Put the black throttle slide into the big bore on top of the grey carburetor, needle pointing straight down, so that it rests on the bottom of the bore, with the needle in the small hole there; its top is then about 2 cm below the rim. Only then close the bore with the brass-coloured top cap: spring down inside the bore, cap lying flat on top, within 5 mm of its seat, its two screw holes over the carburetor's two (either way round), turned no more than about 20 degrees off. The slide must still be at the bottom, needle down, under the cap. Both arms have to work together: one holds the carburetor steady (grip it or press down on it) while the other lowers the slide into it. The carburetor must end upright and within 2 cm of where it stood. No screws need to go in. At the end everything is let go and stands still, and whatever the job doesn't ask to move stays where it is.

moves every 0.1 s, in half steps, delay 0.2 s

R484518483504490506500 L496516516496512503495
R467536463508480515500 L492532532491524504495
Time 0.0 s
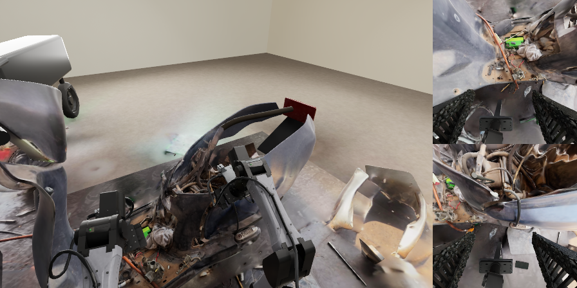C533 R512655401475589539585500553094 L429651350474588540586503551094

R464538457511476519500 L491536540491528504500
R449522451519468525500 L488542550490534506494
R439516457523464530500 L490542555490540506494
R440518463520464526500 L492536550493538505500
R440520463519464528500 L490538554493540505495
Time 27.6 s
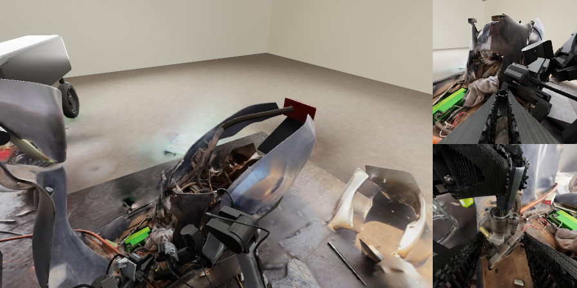C533 R440715367409530473472502596066 L442694370549504587587498451014

hold
hold
L501504498
L501508498
L501510498
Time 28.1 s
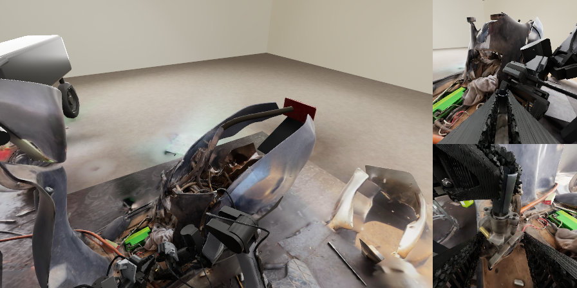C533 R440715367409530473472502596066 L442695369549504587587498451014

L501510498
L500510500
L500512500
L499512502
L499514502
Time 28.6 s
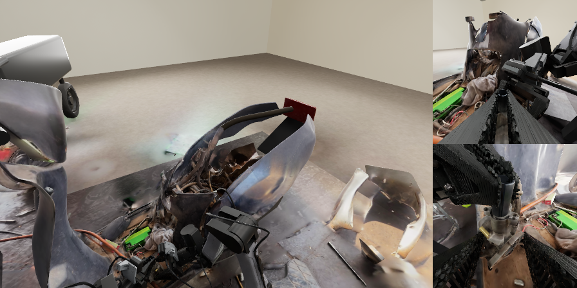C533 R440715367409530473472502596066 L443696369550503586586500450014

L499514502
L499506502
L499506502
L499506502
L498506504
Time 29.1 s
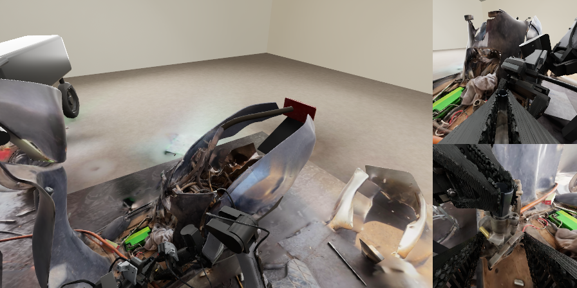C533 R440715367409530473472502596066 L443697369550503586586499450014

L498506504
L498506504
L498506504
L499506502
L499506502
L499506502
L499506502
L499506502
L497506501
L497506501
L497506501
L497506501
L497506501
L497506501
L497506501
L497506501
L497506501
L499506502
L499506502
L497506501
L496506500496498498514
L497506501496498498508
L499504502
hold
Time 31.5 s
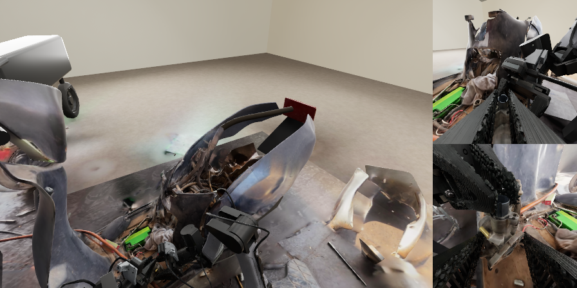C533 R440714368408530473472501596066 L443697369550503586587500450025

hold
hold
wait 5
R500502500500500500514 L498496499
L498492499
R503510499497502496518 L497486496
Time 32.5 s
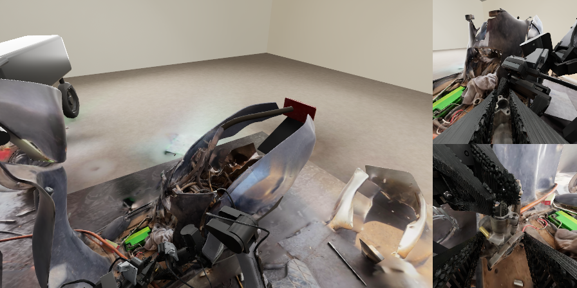C533 R439713368408528472471500596070 L442697369550504587587499450023

R513534497492506485509 L497482496500498500500
R517546498488508480505 L496478494
R518550500487510477500 L495476493501496503500
R518550500487510477500 L493472492503494504500
R517552498485510477500 L493470492504494505500
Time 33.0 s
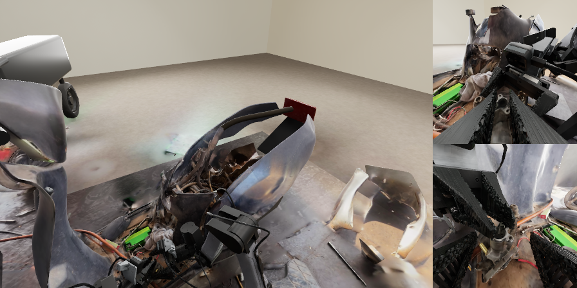C533 R437708368407521471468492595087 L442697369549507587587493451023

R542538506486512475500 L492468489502488505500
R567524514484512474500 L489466486497482505500
R586510517481520468500 L490462484495478504500
R597520512475526458500 L492468485489474503500
R581550496467522454500 L495486488488478501500
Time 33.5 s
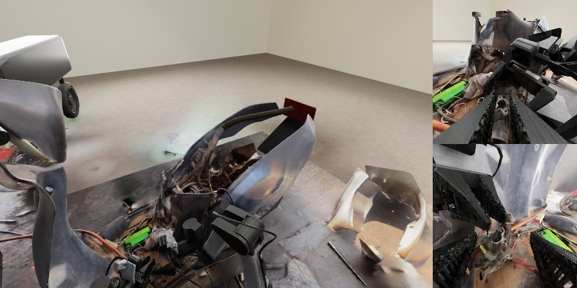C533 R441698372405518474471486595087 L441692367542509590591493458023

R580560494462528447500 L499492488485476499500
R582566497456534441500 L507496490483474498500
R580564501456538441500 L509490491485476499500
R587560506457544440500 L506484492485470499505
R590564513454548436500 L502488492480466494505
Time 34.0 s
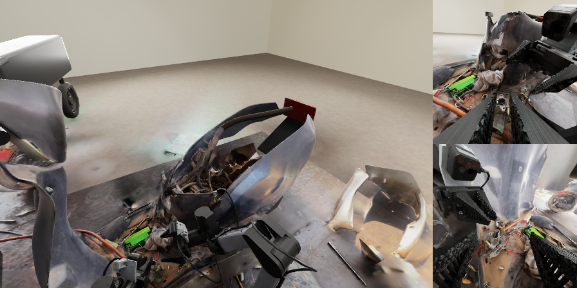C533 R452684373404522485482488598087 L442689364526520594596489475024

R582566515455546439500 L501484494484468496500
R587558515456548441500 L496474495484464496500
R593564512452550440500 L494464499486460497500
R588572509453546442500 L492454503492466498500
R593564507455546443500 L494456508494462499500
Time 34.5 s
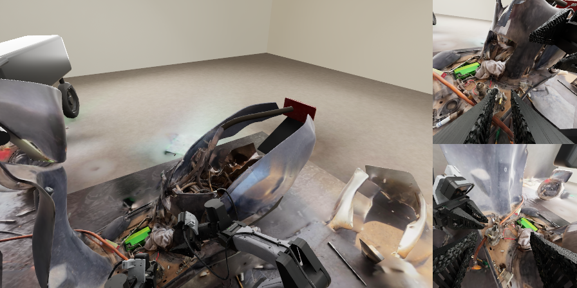C533 R463675377406533502501496600087 L446691361511537592599485494027

R598562506451550441500 L497462510492460498500
R593566503454546445500 L503458513498466499500
R597558500453546447500 L502458521503462499500
R604560499451548446500 L510464530504460497500
R596564497452544448500 L514464534506466496500
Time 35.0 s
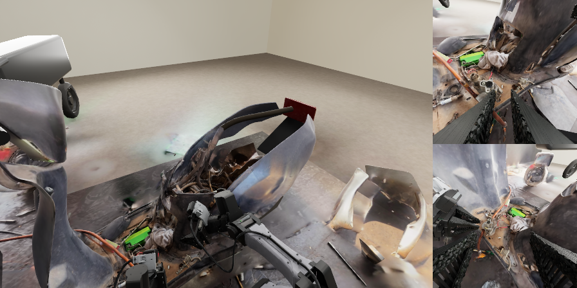C533 R473669380411543517519501598087 L449692361497550587599487511027

R598556492454546449500 L516466540507462495500
R605554489452548448500 L518470543507458495500
R598556489453544451500 L524462541513466493500
R600550493454546449500 L525462547513462493500
R603550497450548448500 L530470547509458491500
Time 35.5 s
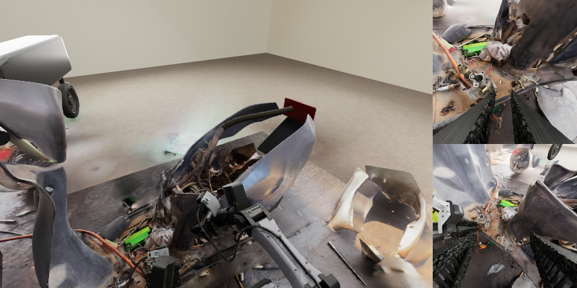C533 R486660385423555533541504591087 L458697364483560578596493527027

R590560495452544453500 L529468544512466490500
R589560505450546452500 L532476543510464489500
R591562511447548450500 L534482542507460490500
R582560511451544455500 L537480542509468491500
R582556515451546455505 L539486538507466490500
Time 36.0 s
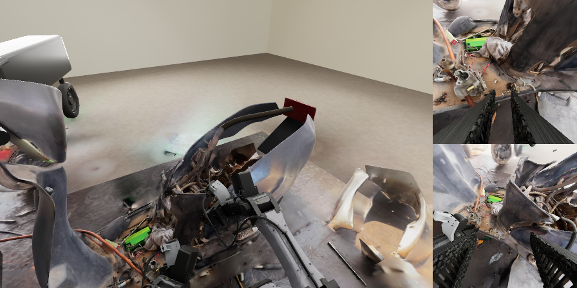C533 R495653390436563543558503582087 L464699369471565570591496542027

R588558514448548453505 L538492535505462491500
R580552510452544457500 L538490535505470491500
R586550513453546456500 L540498532504468493500
R589552510450550454500 L539504529501466494500
R582554506450544457500 L537502533504470493500
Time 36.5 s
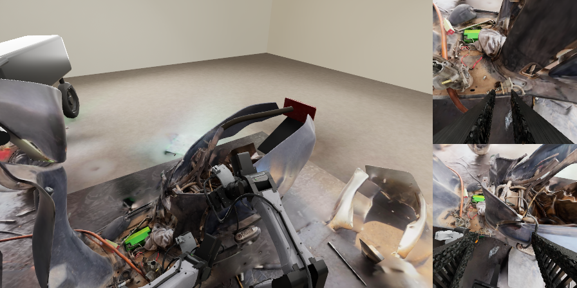C533 R502647402453573550574502567092 L473702375460570559582498557027

R572566487454534463500 L535514529501472494500
R562580467454526467500 L525518522500472496500
R554580460456520471500 L528520528500474496500
R548574464460518473500 L527522523502478496500
R546572467462516474500 L521516520504482497500
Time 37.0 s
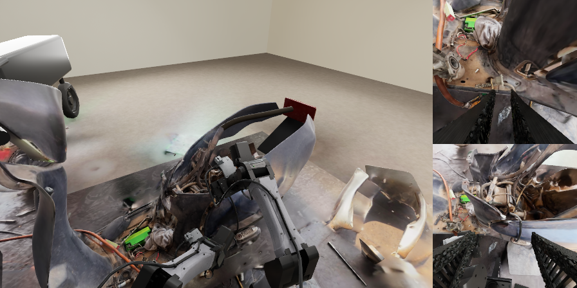C533 R506646405462577551580501560092 L479707380454574549574500568027

R546570467462516474500 L518514518505484496500
R546570467464516475500 L518510518506488496500
R543570468464516475500 L518510518506490496500
R545570469464516475500 L518510518506490496500
R545570469464516475500 L521510520505492496500
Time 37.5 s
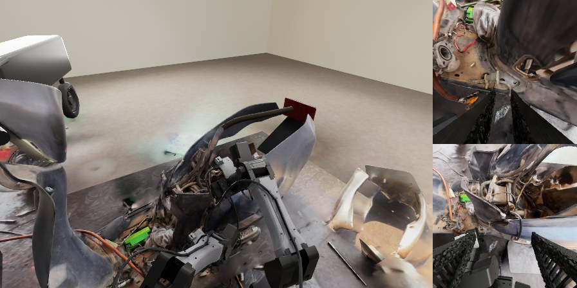C533 R506646405462578550581501559092 L481711381450575543568503573027

R543570468464516475500 L521510520505492496500
R543570468464516475500 L519506516505494496500
R543570468464514475500 L516504513506496496500
R543570468464514475500 L515502510506496496500
R543570468464514475500 L517500511506498496500
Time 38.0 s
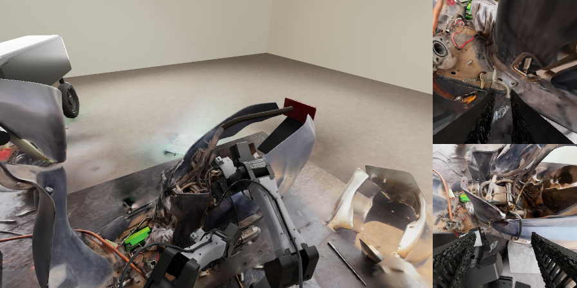C533 R506646405462578550581501559092 L481713382449576541565504576027

R543570468465514473500 L517500511506498496500
R543570468465514473500 L516500513507498495500
R543570468464514475500 L516500513507498495500
R543570468464514475500 L516500513507498495500
R543570468464514475500 L516500513507498495500
R543570468464514475500 L516500513507498495500
R543570468464514475500 L516500513507498495500
R543570468464514475500 L516500513506498496500
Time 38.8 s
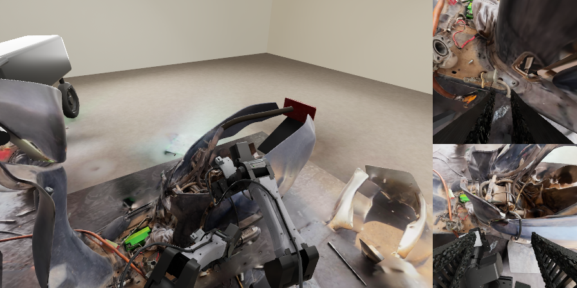C533 R506646405463578550581501559092 L482713382449576540565503576027

R543570468465514473500 L512500511506500496500
R543570468465514473500 L507500508
R541566469465514475500 L504500506
R537562467466512478500 L504498506
R537562467466512478500 L504498506
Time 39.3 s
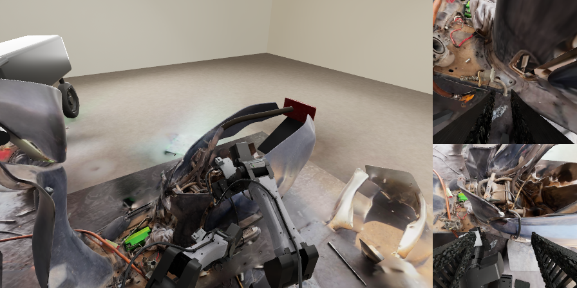C533 R507647405465579550582500558092 L483713383449576541565502576027

R535560466466510478500 L504500506
R536560469468510479500 L504498506
R536558469468510479500 L504500506
R534556468468510479500 L504498506
R534558468468510479500 L504498506
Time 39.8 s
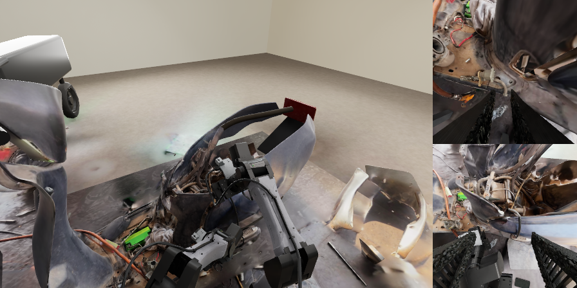C533 R507648405465580549582500557092 L483713383449576541565502576027

R534556468470510480500 L504500506
R534556468470510480500 L504500506
R534556468470510480500 L504500506
R534556468471510478500 L503504508503498499500
R534556468471510478500 L503510508
R534556468470510480500 L502514510
R534556468470510480500 L500516509503496499500
R533554467470510480500 L499516511
R534556468470510480500 L499514511504496500500
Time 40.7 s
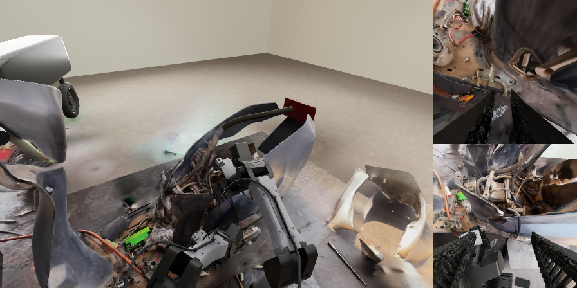C533 R507648405465580549582500557092 L483715383449576540564503577027

R534556468470510480500 L499516511504496500500
R534556468470510480500 L496516512504496502500
R534556468470510480500 L495516511504496502500
R534556468470510480500 L495514511504496502500
R532552469472510481500 L494512512506496501500
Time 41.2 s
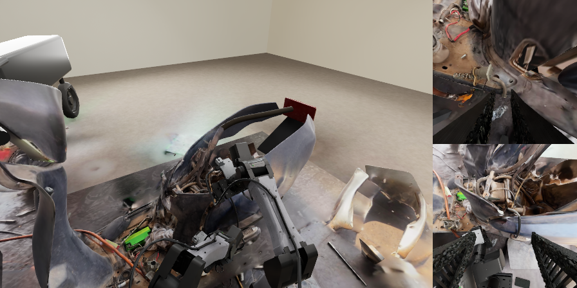C533 R508648405467581548582500557092 L483719383448576539563504578027

R524546470474508485500 L494510512506496501500
R519536472479504489500 L492512512506496501500
R514528473482502491500 L490516511505496503500
R512526472484502492500 L489514508503496504500
R511526474484502492500 L487516507
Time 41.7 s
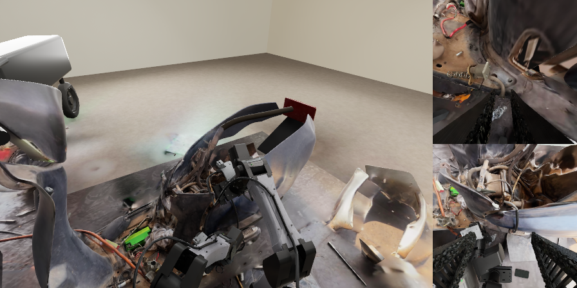C533 R510651404472585545584499554092 L484721384448576539562502578027

R511526474483500494500 L488516505
R509524473483500494500 L488516505
R509524473483500494500 L491516504
R508524475485500494500 L492516503
R508522475485500494500 L492516503
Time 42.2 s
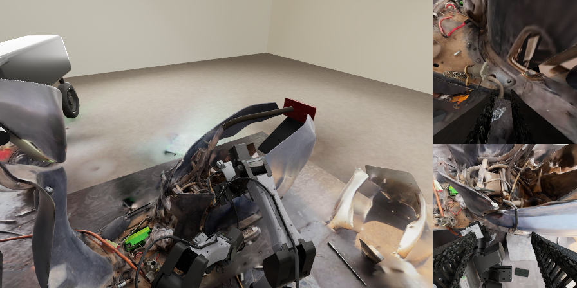C533 R511652404473585545585499553092 L484721385447575540562502579027

R508522475485500494500 L492516503
R508522475485500494500 L490516502
R508522475485500494500 L490516502
R508522475485500494500 L493516501
R507520479487500495500 L494518499
R504516484489500495500 L494516499
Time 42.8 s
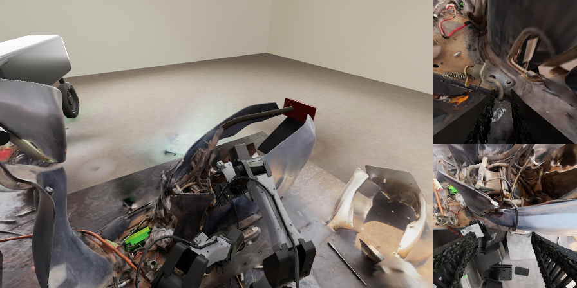C533 R511653403473586543585500553092 L483721385447574540562501579027

R503510490493500496500 L494518499
R501506494 L494518499
R503504495 L495516497
R500502496 L495518497
R500502496 L494516499
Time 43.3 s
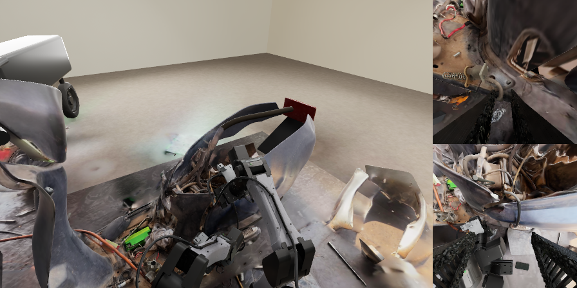C533 R512654401475588540585500553092 L483721385447574541562501579027

R500502496 L495518497
R500502496 L495518497
R500502496 L494518499
R500502496 L495518497
R500502496 L494516499
R500502496 L494518499
L495518497
L495518497
L494516499
L495518497
L495518497
L491512500
L488508501
L486508502
L485508503
L483510502
L483514502
L484514501
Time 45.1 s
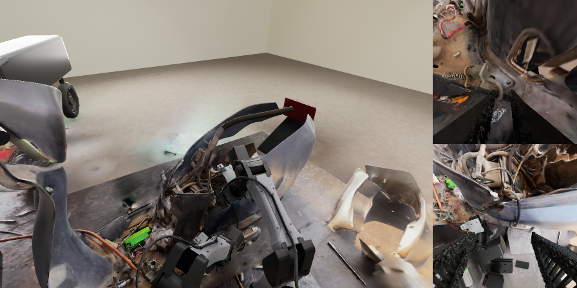C533 R512655401475589539585500553092 L483721385447574541562501579027

L487514498
L488514496
L488514496
L488514496
L488514496
L488514496
L489512495
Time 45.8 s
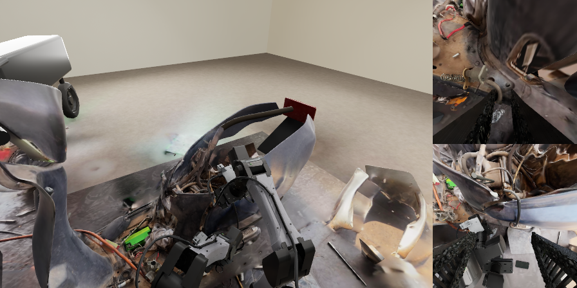C533 R512655401475589539585500553092 L483721386447574541561500579027

L491512491
L494514490
L494514490
L494514490496500500473
L494514490496500500473
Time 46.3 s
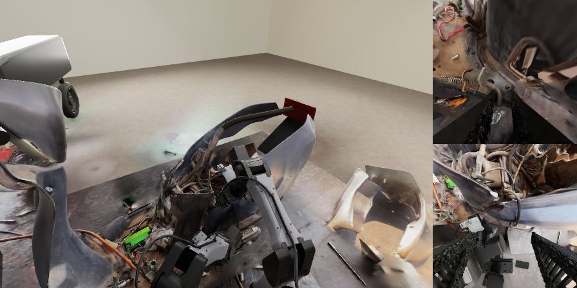C533 R512655401475589539585500553092 L482721387446574542561500579027

L496512491494500499491
L496510491494500499493
L496510491494500499493
L496512491494500499493
L496512491
L496510491
L496510491
L496510491
L496510491
L496510491
L496510491
L496512491
L498484483497502496493
L501458476499502493493
L500432469502502487493
L503406468506504483493
